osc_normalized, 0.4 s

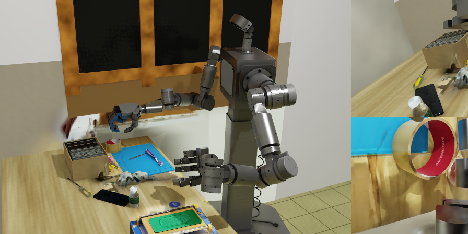R 604 -158 116, 20 8 -98, -93 32 -17, 25, tips -60 -73 131, -64 -104 128, -40 -121 127, -6 -90 64. L 377 433 175, 95 2 -32, 2 -100 0, 128, tips -62 47 147, -94 190 126, -73 217 120, -11 105 32. Camera 530 1773 889, -10 -93 -34, -99 11 0

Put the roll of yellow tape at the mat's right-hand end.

[0.054, 0.015, -0.026, 0.002, -0.015, 0.017, 0.58, 0.000, 0.000, 0.000, 0.000, 0.000, 0.000, 0.000, 0.000, 0.000, 0.000, 0.000, 0.000, 0.000, 0.000, 0.000, 0.000, 0.000, 0.000, -0.99, 0.000, 0.000, 0.000, 0.000, 0.000, 0.000, 0.000, 0.000, 0.000, 0.000, 0.000, 0.000]
